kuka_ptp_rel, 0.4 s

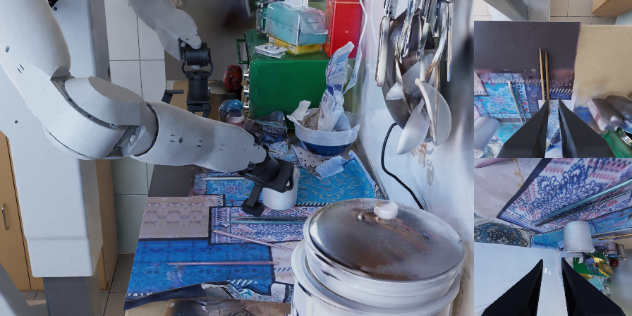R joints -54 -59 90 103 118 17 -2, 553 -141 127, 47 57 -68, -78 63 -1, 31. L joints 41 73 -79 -123 -48 -32 63, 350 274 113, 1 0 -100, 1 100 0, 15. Camera 399 -1477 809, 3 91 -42, 100 -3 0

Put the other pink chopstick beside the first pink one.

R: PTP_REL {A1 3.31, A2 2.51, A3 -4.75, A4 3.29, A5 -21.35, A6 12.13, A7 27.56}
R: GRIP(31.2)
L: GRIP(15.0)
